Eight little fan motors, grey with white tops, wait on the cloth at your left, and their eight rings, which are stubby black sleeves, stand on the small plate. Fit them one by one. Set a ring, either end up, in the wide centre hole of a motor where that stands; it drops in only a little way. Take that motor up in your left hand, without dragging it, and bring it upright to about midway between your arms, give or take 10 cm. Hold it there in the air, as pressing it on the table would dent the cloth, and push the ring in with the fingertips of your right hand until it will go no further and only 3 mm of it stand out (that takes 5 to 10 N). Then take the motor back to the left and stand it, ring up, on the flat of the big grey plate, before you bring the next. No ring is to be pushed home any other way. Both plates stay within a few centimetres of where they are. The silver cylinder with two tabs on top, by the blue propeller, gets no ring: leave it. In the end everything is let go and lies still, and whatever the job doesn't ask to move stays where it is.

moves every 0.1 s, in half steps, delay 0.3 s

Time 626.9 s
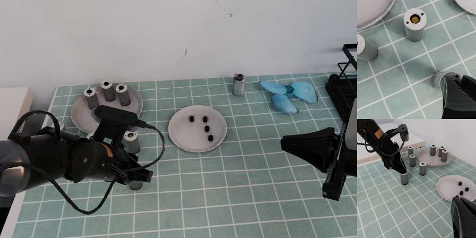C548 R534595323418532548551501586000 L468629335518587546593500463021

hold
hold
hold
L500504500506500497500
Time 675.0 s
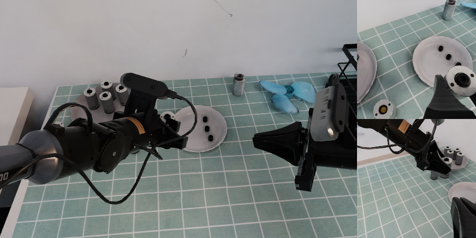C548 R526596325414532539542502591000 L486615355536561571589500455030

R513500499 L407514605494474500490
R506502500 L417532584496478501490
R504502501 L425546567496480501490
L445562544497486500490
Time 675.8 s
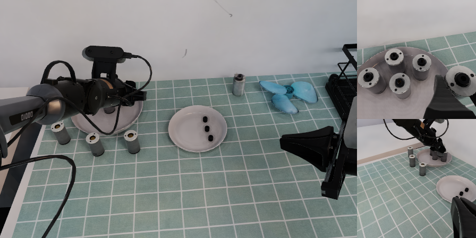C548 R534595323418532548551501586000 L460626386514566574598500482030

L494520511
L496510507
L497506506
L497506503
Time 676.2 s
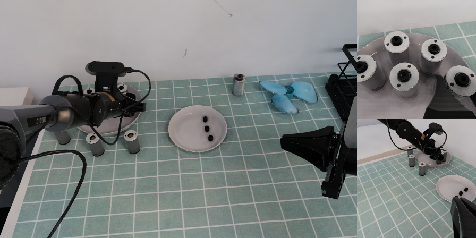C548 R534595323418532548551501586000 L459635388513566574598499483030

L497506503
L497506500
L499506499
L499508499
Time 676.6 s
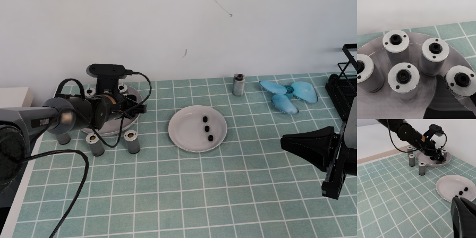C548 R534595323418532548551501586000 L459635389514565575598500482030

L497506497
L497506497
L497508497
L499508496
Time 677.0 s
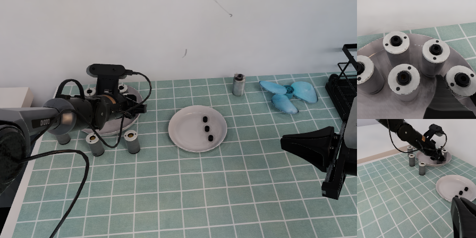C548 R534595323418532548551501586000 L459635389514564576598500483030

L499506496
L497506497
L497506497
L497506497
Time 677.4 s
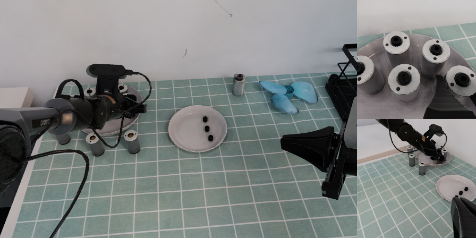C548 R534595323418532548551501586000 L459635389514564576598500483030

L497506497
L497506497
L499506496
L499506496
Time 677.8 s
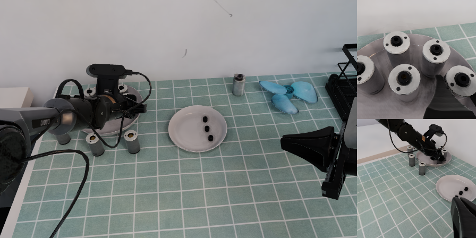C548 R534595323418532548551501586000 L459635389513564576599500483030

L499506496500502500514
L499506496500502500509
L500506497500502500505
L499508496
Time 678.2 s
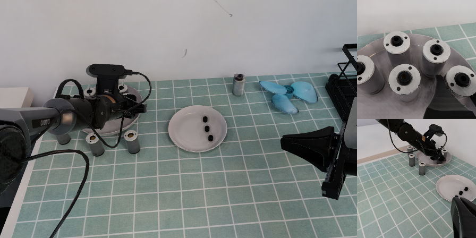C548 R534595323418532548551501586000 L459635389513564576599500483031

L497510494
L497510494
L497510494
L494500489
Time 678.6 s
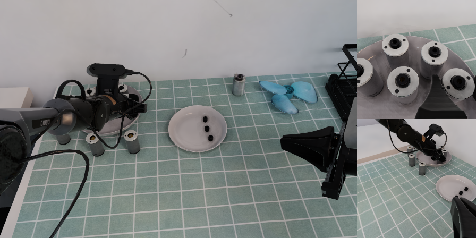C548 R534595323418532548551501586000 L459635389514563576598500482038

L494492483
L491468469
L488440460
L498424451496500501500
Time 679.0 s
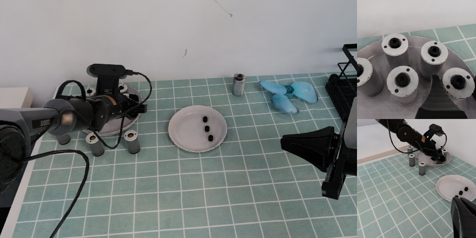C548 R534595323418532548551501586000 L459636388514564576598500482038

L510422445492504503500
L539442443483510503500
L569462442477518506500
L604486446468524507500
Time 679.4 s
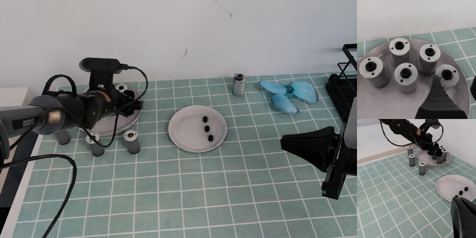C548 R534595323418532548551501586000 L458624383514563576598500482038

L624496451465528510500
L631502455466530512505
L630518454465530513505
L621536454469528514500
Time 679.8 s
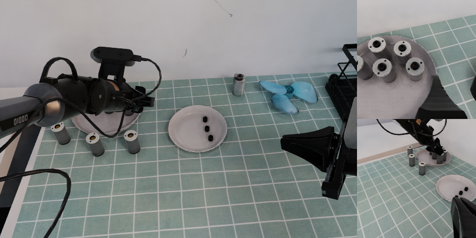C548 R534595323418532548551501586000 L473619376520573565596500471038

L614544455472528514500
L600556458482524510500
L590562463489522509500
L571562471494518506500
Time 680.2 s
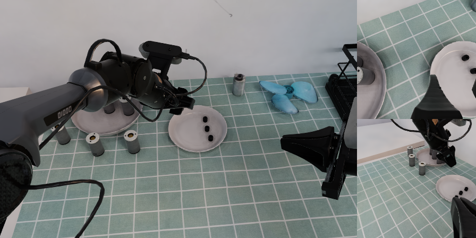C548 R534595323418532548551501586000 L494622370525583549590499456042

L558554478496514504500
L537536488500510503500
L523522494501506501500
L513510499
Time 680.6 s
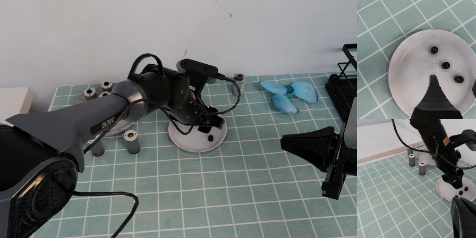C548 R534595323418532548551501586000 L507632365527587542585499447042

L507504499
L503502497
L503502497
L503502497
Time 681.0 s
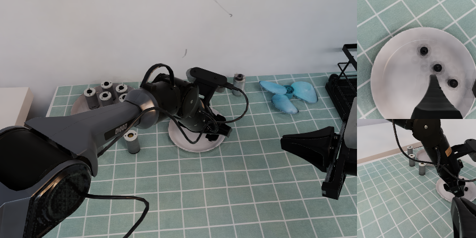C548 R534595323418532548551501586000 L509634364528586542584499445042

L503502497
L503502497
L503502497
L503502497
L503502497
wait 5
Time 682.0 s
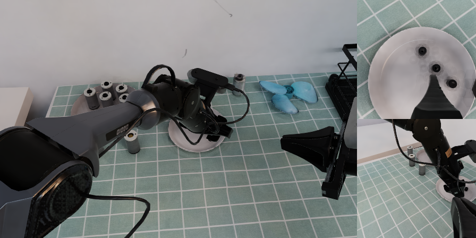C548 R534595323418532548551501586000 L510635364528586542583499445042

L500508497500500500490
L504514496500500500490
L504520496500502500484
L503524494499502501488
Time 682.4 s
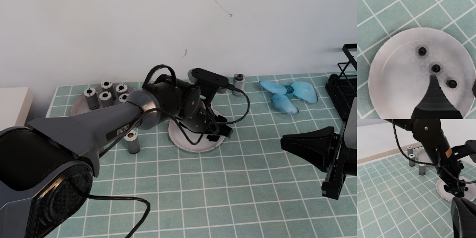C548 R534595323418532548551501586000 L510635364528586542583500444040

L500524494497500500494
L500522494
L500518494
L499516496
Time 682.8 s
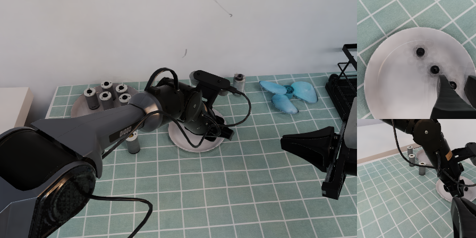C548 R534595323418532548551501586000 L511637364528586542583500444022

L499516496
L499514496
L499514496
L499512496
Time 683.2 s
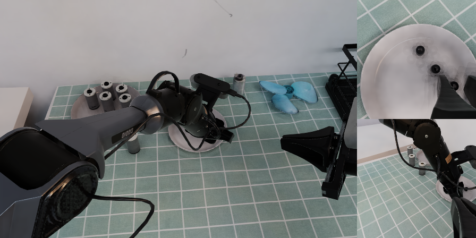C548 R534595323418532548551501586000 L511638364528586542583500444022

L499510496
L499508496
L499508496
L499508496
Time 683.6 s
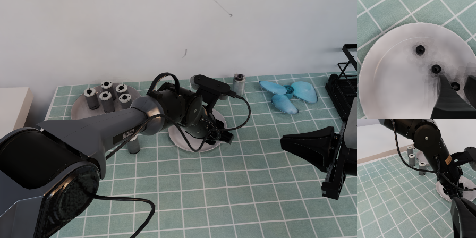C548 R534595323418532548551501586000 L511639364528586542583500444022

L499508496
L499508496
L499506496
L499506496
L499504496
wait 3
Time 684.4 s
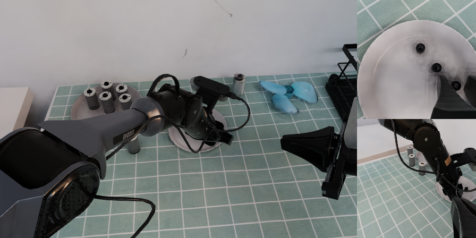C548 R534595323418532548551501586000 L511640364528587541583500444022

hold
L501504499
L500508500
L500506500500500500485
L500506500499500501485
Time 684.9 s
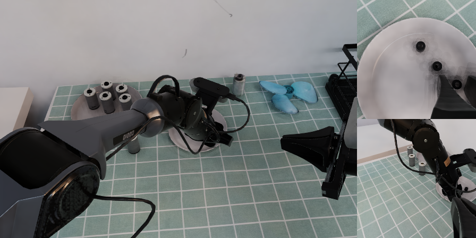C548 R534595323418532548551501586000 L510641363528587541583500444022

L500504500499500501493
hold
L500504500
L500504500
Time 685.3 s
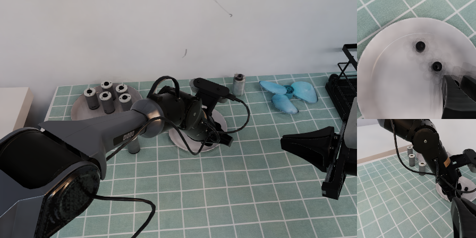C548 R534595323418532548551501586000 L510641363528586541583500444011

L499504499499500501504
L499504499
L499504499
L497504497
L497504497
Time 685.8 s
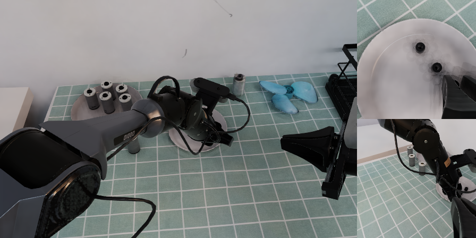C548 R534595323418532548551501586000 L511641364528586541583500444011

L497504497
L497504497
L497504497
L497504497
L497504497
L497504497
L500502497
L500502497
L497494497
L500486497
L493464496
L487442496
L465418499501494499500
L443398503506490497500
L408404499507482496500
L376420495506476497500
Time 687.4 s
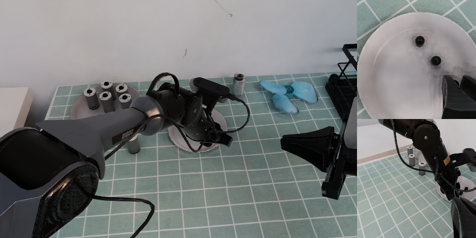C548 R534595323418532548551501586000 L509637361526589538583500444011

L353442490504470499500
L344454490506466497500
L342460490507464496500
L343464491508464497500
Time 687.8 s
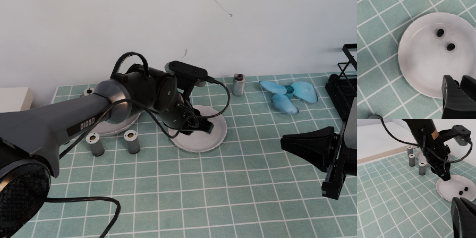C548 R534595323418532548551501586000 L492626359522589541588500452011

L351474497510464496500
L361482501510464496500
L388492508508468497500
L411496510508474497500
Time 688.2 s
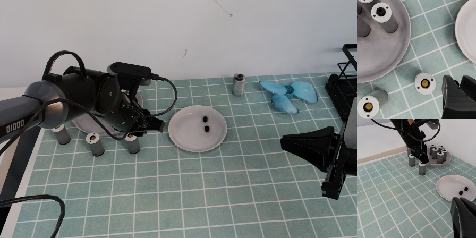C548 R534595323418532548551501586000 L470623356514589544595500468011

L441496512508482497500
L460492512508488497500
L477486511510492499500
L487484510510496499500
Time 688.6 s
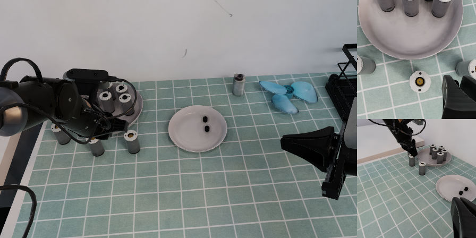C548 R534595323418532548551501586000 L451625355507589546599500484011

L493484510508496497500
L493482510508498497500
L493482510507498499500
L493482510507498499500
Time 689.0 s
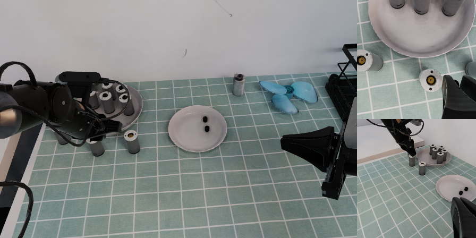C548 R534595323418532548551501586000 L449626356506588546599500486011

L493482510508498497500
L493482510508498497500
L493482510507498499500
L494482509507496499500
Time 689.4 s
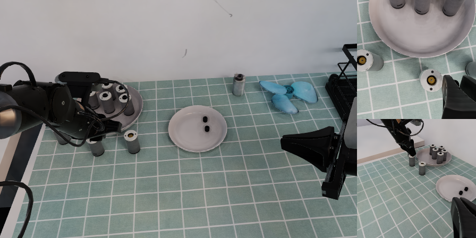C548 R534595323418532548551501586000 L449626356506588546599500486011

L494482509507496499500
L494482509507498499500
L494482509507498499500
L485488510507494499500
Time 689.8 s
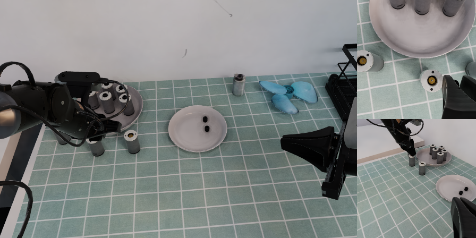C548 R534595323418532548551501586000 L449626356506588546599500487011

L472494511507492499500
L466498512507490499500
L466500512507490499500
L476502510507492499500
L483504509506494500500
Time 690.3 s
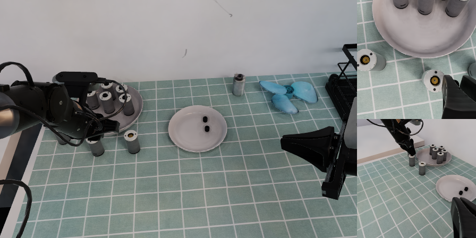C548 R534595323419532548551501586000 L447626356505588547599500489011

L489504509506496500500
L490502507506498500500
L493500507
L493498507
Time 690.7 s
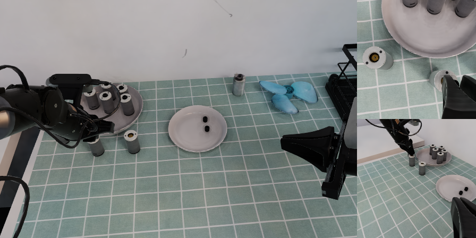C548 R534595323419532548551501586000 L445627356504588548600500491011

L493496507
L494496509
L493494507
L493494507
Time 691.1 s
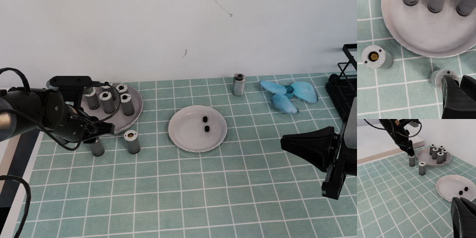C548 R534595323419532548551501586000 L445628356504588548600500491011

L493494507
L493494507
L493494507
L493494507
L496494504
L497496503
L499496501
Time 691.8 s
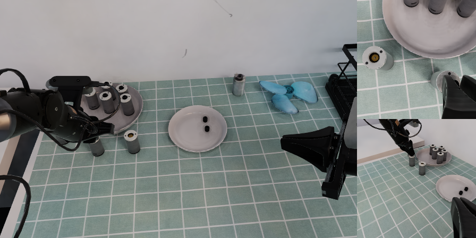C548 R534595323419532548551501586000 L444628357504587549600500492011

L499496501
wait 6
L500504500
L500510500
L500510500499500499500
L500508500
L500508500
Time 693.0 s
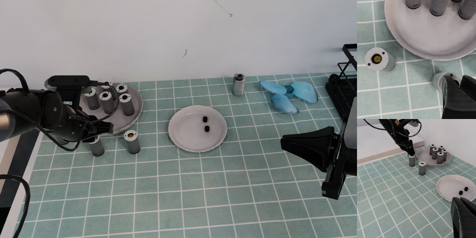C548 R534595323419532548551501586000 L444628357504587550600500492011

L503508500
L503506500
L503506500
L503506500
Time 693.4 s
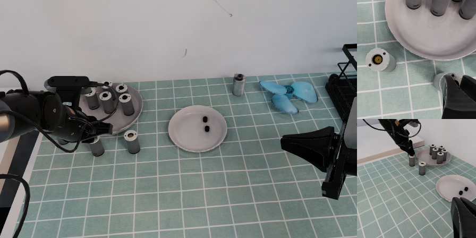C548 R534595323419532548551501586000 L443628357504586550600500491011

L503506500
L503506500
L503506500
L503504500
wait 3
L500500500500500500533
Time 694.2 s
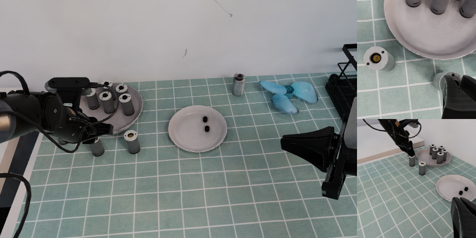C548 R534595323419532548551501586000 L444629357504587549600500492011

L500500500500500500533
L501500501500500500522
L501500501500500500505
hold
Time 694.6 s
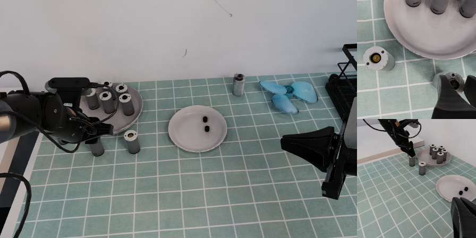C548 R534595323419532548551501586000 L444629357504587549600500492030

hold
hold
L501502501506500500500
L501506501513500499500
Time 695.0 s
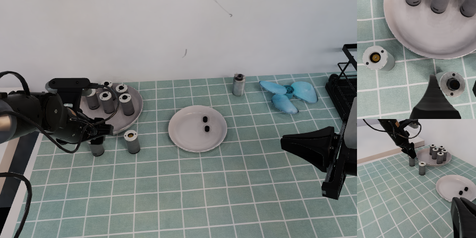C548 R534595323419532548551501586000 L444629357504587549600500492043

L500518500525502500500
L499522499533502498500
L500514500530502498500
L501506504527502498500
L501506504525502497500
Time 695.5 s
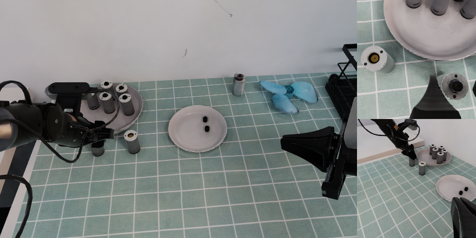C548 R534595323419532548551501586000 L443633357505582557600500492043

L501510501525502497500
L501514499521502498500
L503514497520502500500
L503514497520500500500
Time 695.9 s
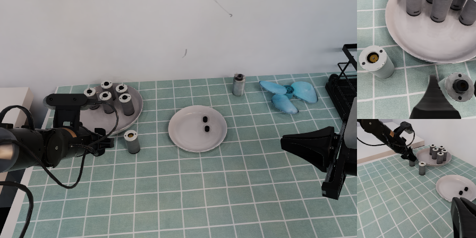C548 R534595323419532548551501586000 L444634358506573568600500491043

L500510497513500499500
L501506496507500499500
L504502496
L503504494
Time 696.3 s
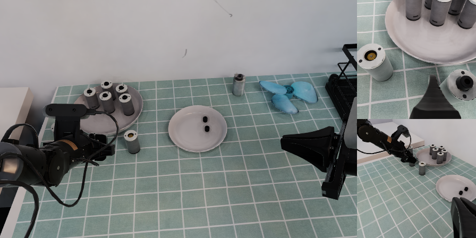C548 R534595323419532548551501586000 L443636358507565575600500491043

L503504494
L503504494
L501504493
L503504494
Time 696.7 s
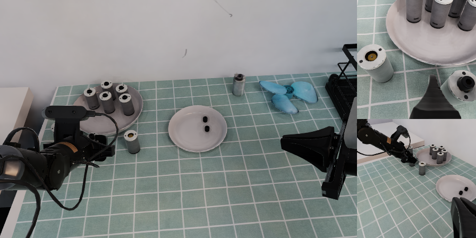C548 R534595323419532548551501586000 L443636359507564576600500491043

L501504493
L501504493
L501506493
L501506493
L503504494
L501504493500502500470
L501504493500502500470
L501504493500502500482
L503504494500500500485
L503504494500500500485
L501504493500502500485
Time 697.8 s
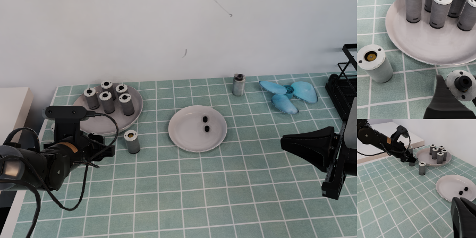C548 R534595323419532548551501586000 L443636359507564576600500491030

L501496493
L501488493
L501464493
L503442494
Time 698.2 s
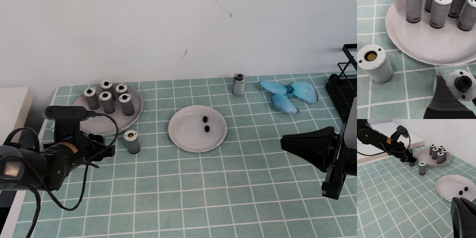C548 R534595323419532548551501586000 L443636359507564576600500491030

L507414496
L513396499
L535402490507508499490
L556414480507516499490
